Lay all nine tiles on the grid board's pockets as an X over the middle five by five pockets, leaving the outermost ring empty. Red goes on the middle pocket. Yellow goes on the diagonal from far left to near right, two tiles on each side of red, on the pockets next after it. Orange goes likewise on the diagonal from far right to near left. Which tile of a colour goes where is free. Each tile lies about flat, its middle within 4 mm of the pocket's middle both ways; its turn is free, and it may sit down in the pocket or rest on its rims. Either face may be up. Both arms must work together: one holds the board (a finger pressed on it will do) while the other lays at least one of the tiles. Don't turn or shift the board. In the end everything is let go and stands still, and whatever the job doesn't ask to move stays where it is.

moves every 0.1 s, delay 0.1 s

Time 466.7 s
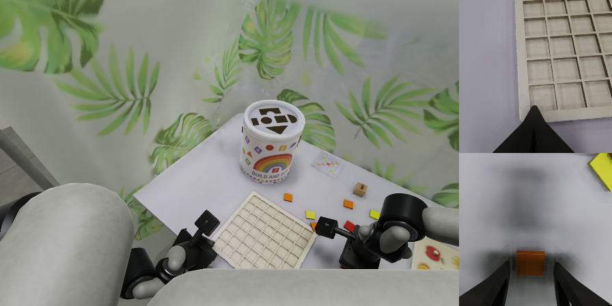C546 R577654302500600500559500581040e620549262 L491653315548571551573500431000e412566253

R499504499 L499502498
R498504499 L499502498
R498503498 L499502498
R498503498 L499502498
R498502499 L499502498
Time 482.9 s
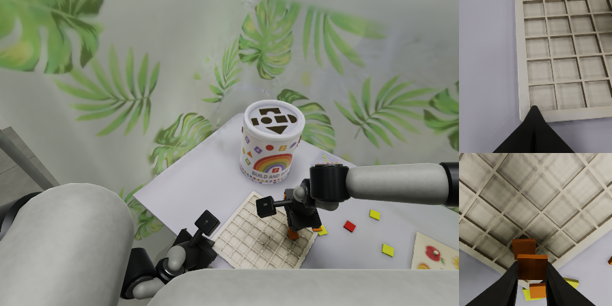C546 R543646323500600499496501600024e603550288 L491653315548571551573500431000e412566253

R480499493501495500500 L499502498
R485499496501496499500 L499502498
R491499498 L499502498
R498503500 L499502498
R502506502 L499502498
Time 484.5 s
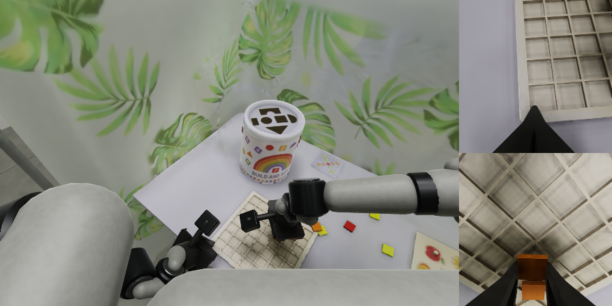C546 R535651320500600499489501599024e598556291 L491653315548571551573500431000e412566253

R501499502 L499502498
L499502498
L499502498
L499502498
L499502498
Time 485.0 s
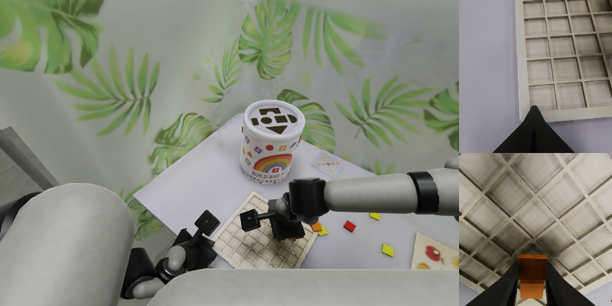C546 R535651320500600500489500599024e598556291 L491653315548571551573500431000e412566253

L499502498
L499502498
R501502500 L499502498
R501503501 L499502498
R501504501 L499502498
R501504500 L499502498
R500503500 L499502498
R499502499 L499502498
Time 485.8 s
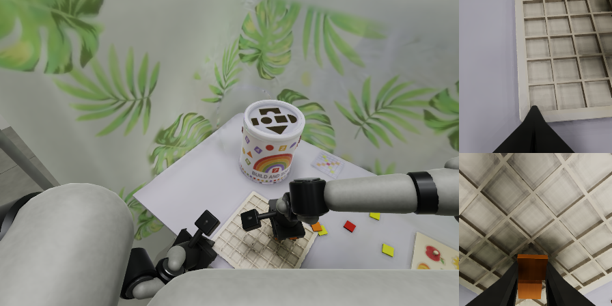C546 R536652321501600500489500599024e598556291 L491653315548571551573500431000e412566253

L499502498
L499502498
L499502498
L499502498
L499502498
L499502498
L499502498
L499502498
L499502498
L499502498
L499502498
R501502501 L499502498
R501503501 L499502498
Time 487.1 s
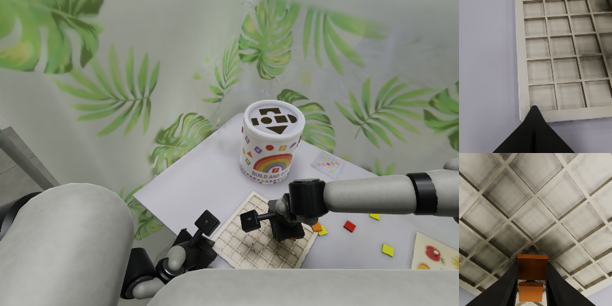C546 R535652320500600500489500599024e597556291 L491653315548571551573500431000e412566253

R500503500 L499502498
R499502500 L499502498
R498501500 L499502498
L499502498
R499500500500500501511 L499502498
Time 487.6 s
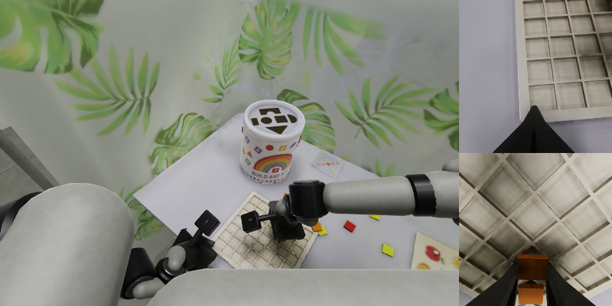C546 R536653320501600500489500599024e597557291 L491653315548571551573500431000e412566253

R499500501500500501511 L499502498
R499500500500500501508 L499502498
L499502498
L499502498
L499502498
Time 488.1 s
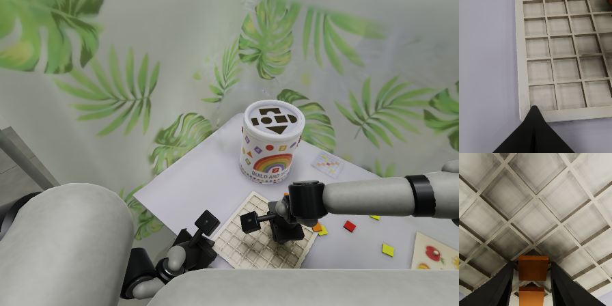C546 R535654320500600500489500599034e598556291 L491653315548571551573500431000e412566253

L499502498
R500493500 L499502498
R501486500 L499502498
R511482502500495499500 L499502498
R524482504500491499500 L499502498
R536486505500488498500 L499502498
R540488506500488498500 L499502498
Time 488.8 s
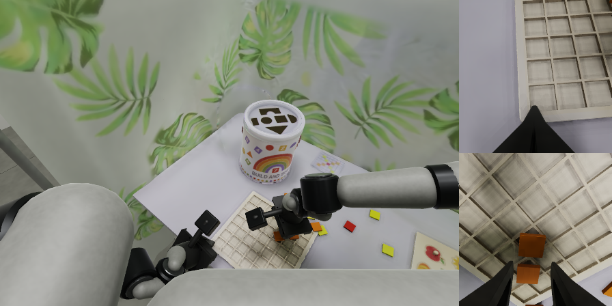C546 R539647321499600501479499598034e601549289 L491653315548571551573500431000e412566253

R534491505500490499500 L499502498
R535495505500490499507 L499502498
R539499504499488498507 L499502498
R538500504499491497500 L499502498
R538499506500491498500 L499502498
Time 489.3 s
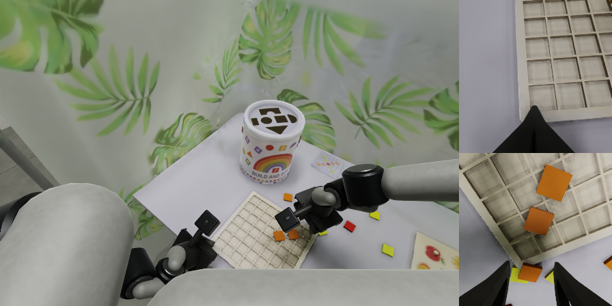C546 R555644324498600501459499591040e608536282 L491653315548571551573500431000e412566253

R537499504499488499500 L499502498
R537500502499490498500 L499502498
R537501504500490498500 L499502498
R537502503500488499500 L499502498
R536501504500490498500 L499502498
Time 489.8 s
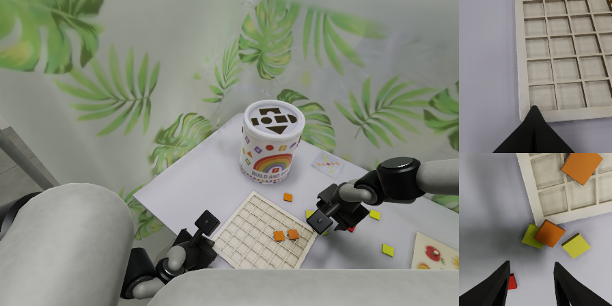C546 R571645325498600500441499581040e611530277 L491653315548571551573500431000e412566253

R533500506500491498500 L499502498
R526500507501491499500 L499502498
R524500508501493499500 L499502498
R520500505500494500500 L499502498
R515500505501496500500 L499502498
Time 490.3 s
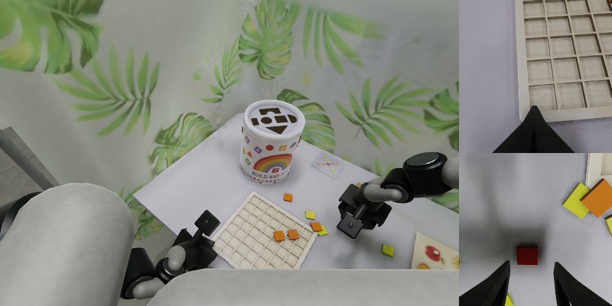C546 R585646327500600499429501570040e612529275 L491653315548571551573500431000e412566253

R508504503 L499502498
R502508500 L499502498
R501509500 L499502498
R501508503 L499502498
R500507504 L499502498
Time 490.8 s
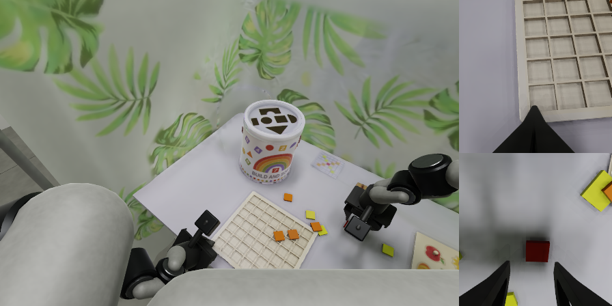C546 R588648327500600499427501569040e612530275 L491653315548571551573500431000e412566253

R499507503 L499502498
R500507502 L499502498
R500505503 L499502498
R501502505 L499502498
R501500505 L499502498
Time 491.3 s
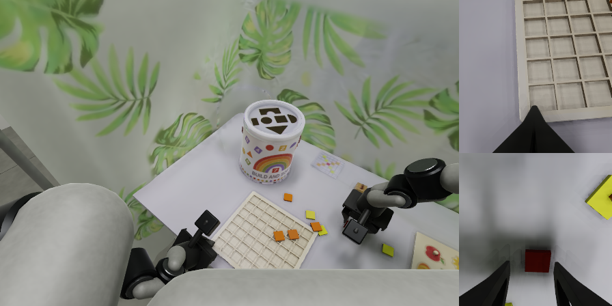C546 R588651326500600499427501568040e611532276 L491653315548571551573500431000e412566253

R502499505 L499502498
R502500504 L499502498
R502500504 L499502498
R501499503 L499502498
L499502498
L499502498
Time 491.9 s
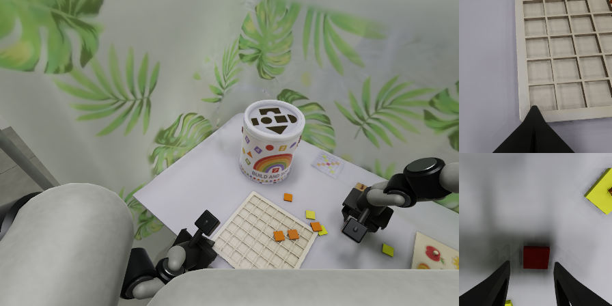C546 R588651327500600500427500569040e611532276 L491653315548571551573500431000e412566253

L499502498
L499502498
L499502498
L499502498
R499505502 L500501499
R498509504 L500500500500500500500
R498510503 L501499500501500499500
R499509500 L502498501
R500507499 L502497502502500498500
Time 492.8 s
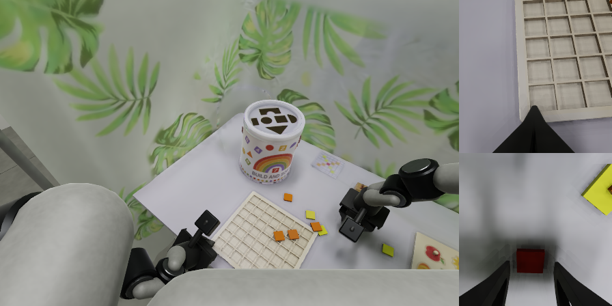C546 R588653329500600500427500568040e611534278 L491653315548571551573500431000e412566253

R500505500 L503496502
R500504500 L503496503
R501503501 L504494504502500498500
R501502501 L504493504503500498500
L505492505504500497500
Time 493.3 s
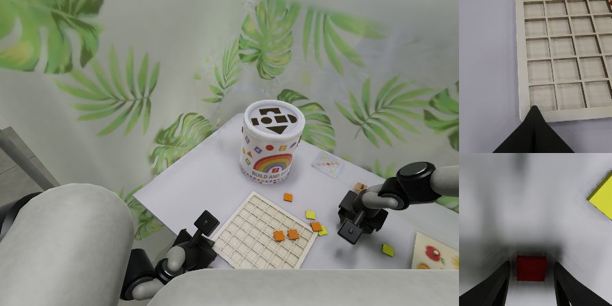C546 R588655328500600500427500568040e610536278 L491653315549570552573500432000e412566253

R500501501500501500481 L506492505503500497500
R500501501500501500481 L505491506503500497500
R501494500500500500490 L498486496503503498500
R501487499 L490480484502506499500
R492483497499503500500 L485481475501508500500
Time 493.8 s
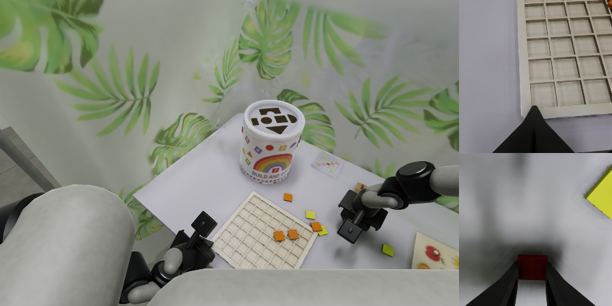C546 R587654329500600501427500569024e610535278 L489651313550569552572500431000e411563252

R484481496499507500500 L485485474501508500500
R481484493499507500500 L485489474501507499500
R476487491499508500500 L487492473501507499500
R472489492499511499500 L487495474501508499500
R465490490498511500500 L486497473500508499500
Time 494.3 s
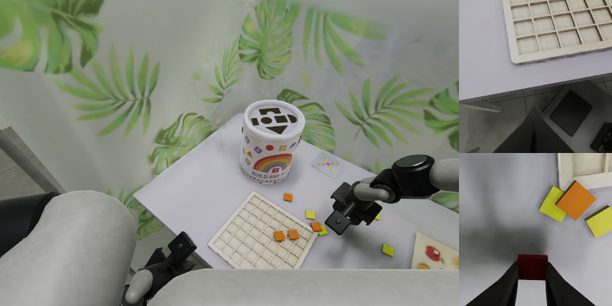C546 R580647329500600502435498576024e611531276 L480648300554570546565500424000e408547253

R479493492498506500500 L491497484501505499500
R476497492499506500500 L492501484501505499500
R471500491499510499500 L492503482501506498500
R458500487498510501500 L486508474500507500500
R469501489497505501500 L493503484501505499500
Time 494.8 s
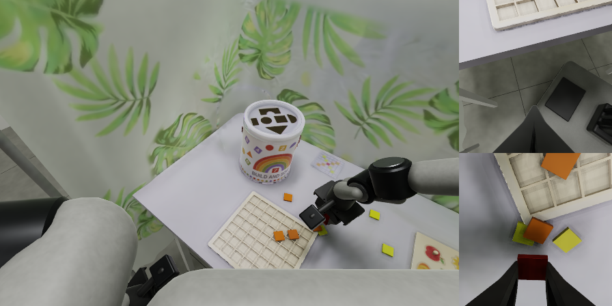C546 R565644327501600503451497587024e610532279 L471650287558571539556500417000e408541254

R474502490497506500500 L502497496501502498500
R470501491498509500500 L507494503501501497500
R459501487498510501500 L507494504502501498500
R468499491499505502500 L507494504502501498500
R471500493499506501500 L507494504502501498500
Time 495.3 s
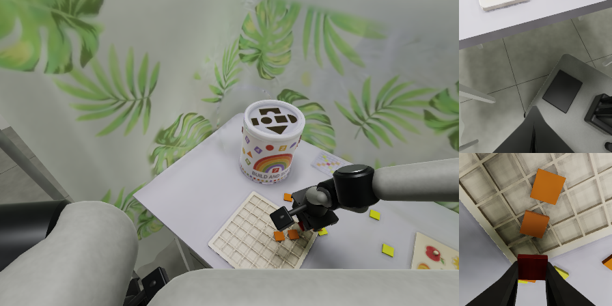C546 R550644323501600501464500593024e605539285 L469652283558572537554500416000e408540254

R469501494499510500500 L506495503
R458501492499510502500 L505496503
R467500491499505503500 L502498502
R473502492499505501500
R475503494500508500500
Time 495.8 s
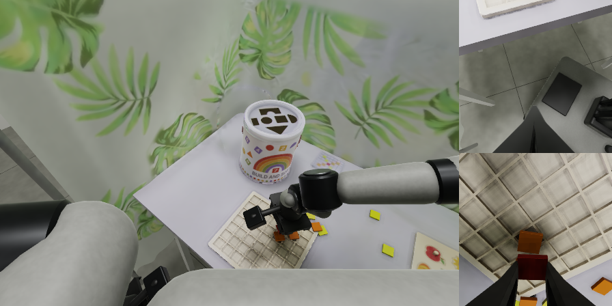C546 R536645321501600500477500597024e599549291 L470651284560571537553500415000e408540254

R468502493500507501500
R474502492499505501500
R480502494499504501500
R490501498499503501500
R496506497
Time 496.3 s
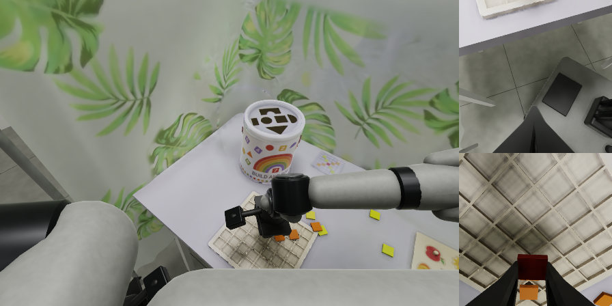C546 R526645319500600501488499599024e593558295 L470651284560571537553500415000e408540254

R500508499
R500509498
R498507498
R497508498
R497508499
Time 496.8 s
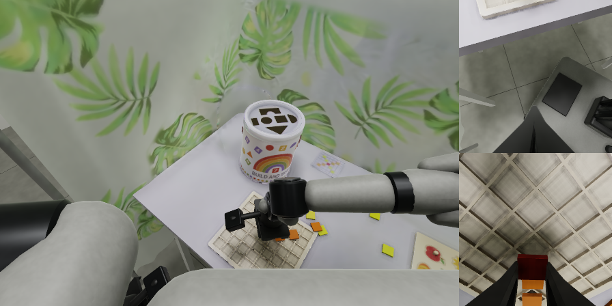C546 R526649319501600500490500599024e592560294 L470651284560571537553500415000e408540254

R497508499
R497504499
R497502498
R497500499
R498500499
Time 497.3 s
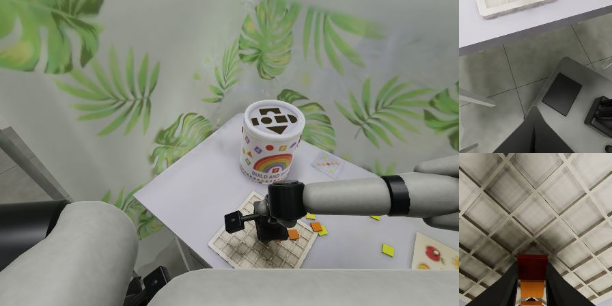C546 R526651319501600500490500599024e591561294 L470651284560571537553500415000e408540254

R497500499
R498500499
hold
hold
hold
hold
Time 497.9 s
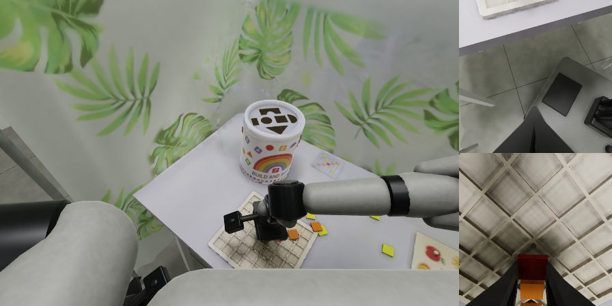C546 R525651319500600500489500599024e591561294 L470651284560571537553500415000e408540254

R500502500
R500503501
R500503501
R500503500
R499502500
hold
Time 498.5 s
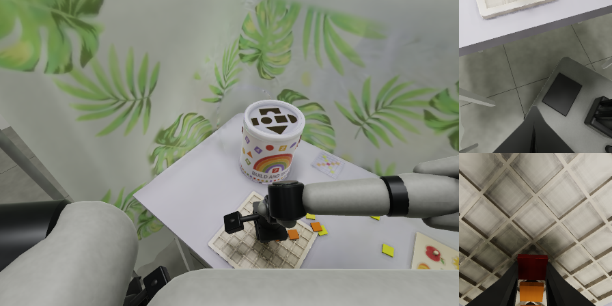C546 R525652319500600499489501599024e591562294 L470651284560571537553500415000e408540254

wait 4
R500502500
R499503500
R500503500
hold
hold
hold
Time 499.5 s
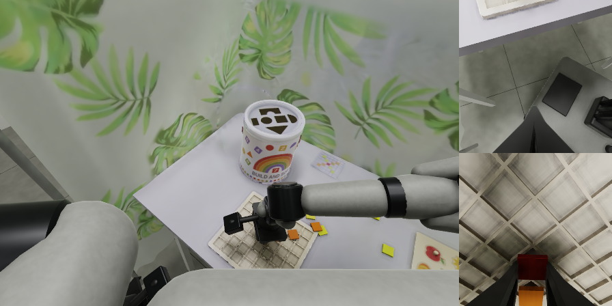C546 R525653319500600499489501599024e591562294 L470651284560571537553500415000e408540254

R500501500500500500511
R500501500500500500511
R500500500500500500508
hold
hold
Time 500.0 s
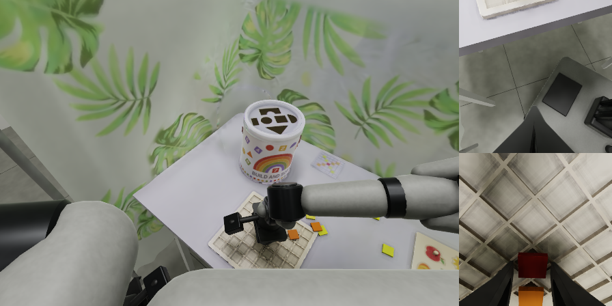C546 R525653319500600499489501599034e591563294 L470651284560571537553500415000e408540254

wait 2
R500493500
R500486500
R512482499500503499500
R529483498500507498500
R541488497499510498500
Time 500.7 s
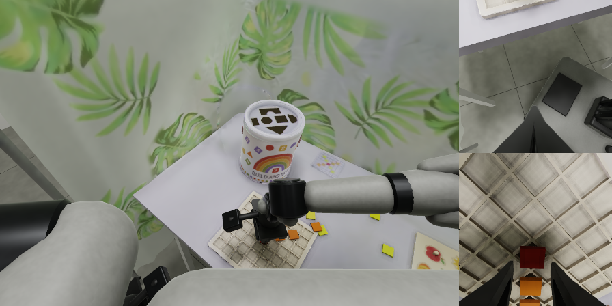C546 R524649319498600500488499599034e592560294 L470651284560571537553500415000e408540254

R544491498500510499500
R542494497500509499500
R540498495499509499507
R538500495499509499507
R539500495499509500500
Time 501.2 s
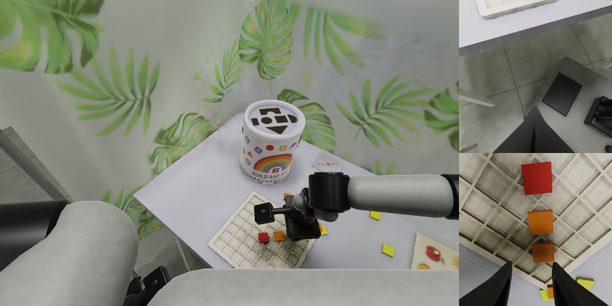C546 R545644318500600501504499600039e606553284 L470651284560571537553500415000e408540254

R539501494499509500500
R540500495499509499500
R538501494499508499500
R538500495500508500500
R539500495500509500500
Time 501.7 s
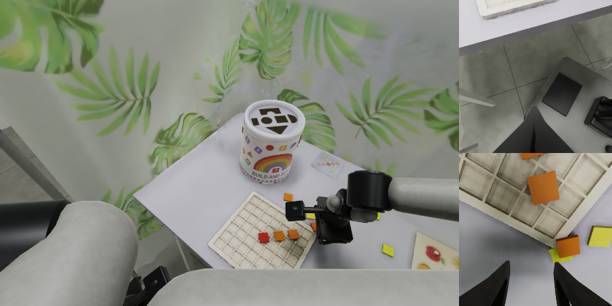C546 R561644317500600500517500599040e613546275 L470651284560571537553500415000e408540254

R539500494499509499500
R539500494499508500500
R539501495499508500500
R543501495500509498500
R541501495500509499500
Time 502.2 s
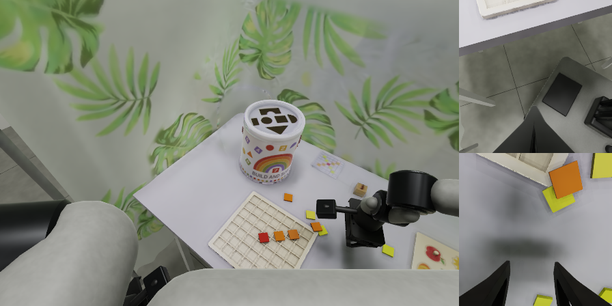C546 R578644315499600500530500595040e618538266 L470651284560571537553500415000e408540254

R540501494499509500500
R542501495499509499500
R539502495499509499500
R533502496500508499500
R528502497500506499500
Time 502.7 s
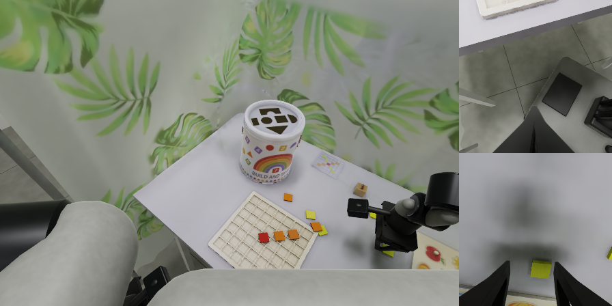C546 R598645313500600500544500590040e620531260 L470651284560571537553500415000e408540254

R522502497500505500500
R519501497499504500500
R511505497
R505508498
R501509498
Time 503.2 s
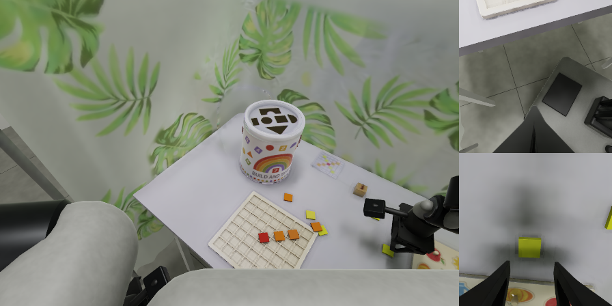C546 R607646312501600500550500587040e620530259 L470651284560571537553500415000e408540254

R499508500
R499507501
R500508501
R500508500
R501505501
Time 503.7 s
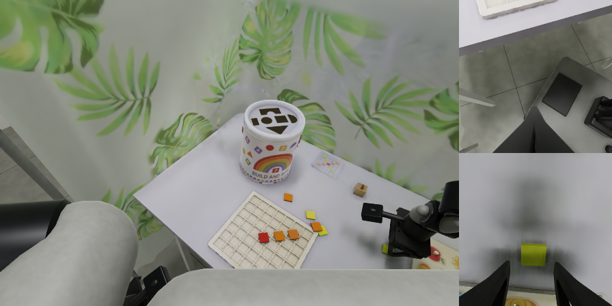C546 R607650311500600499550501587040e620533260 L470651284560571537553500415000e408540254

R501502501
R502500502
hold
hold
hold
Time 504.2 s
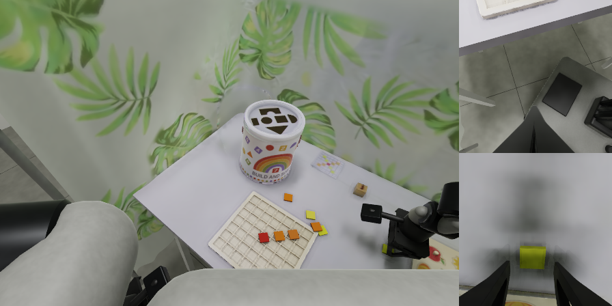C546 R607651311500600499550501587040e620534260 L470651284560571537553500415000e408540254

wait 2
R501504499
R501508498500501500500
R501509498
R499508499
R499506501
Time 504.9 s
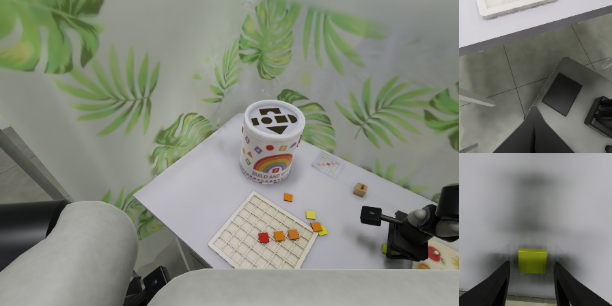C546 R607654311500600499551501586040e620535261 L470651284560571537553500415000e408540254

R499505500
R500504500
R500503500
hold
hold
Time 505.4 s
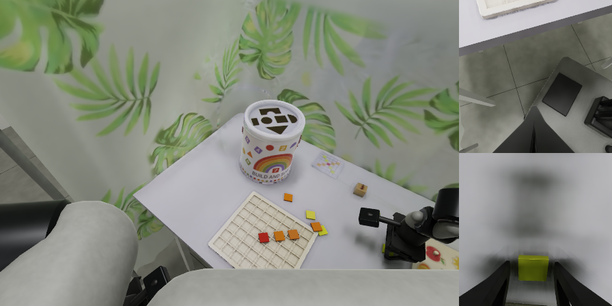C546 R607655311500600499551501586040e620537261 L470651284560571537553500415000e408540254

R501501501501500500481
R501501501501500500481
R500501498500500500490
R499501498
R499501498
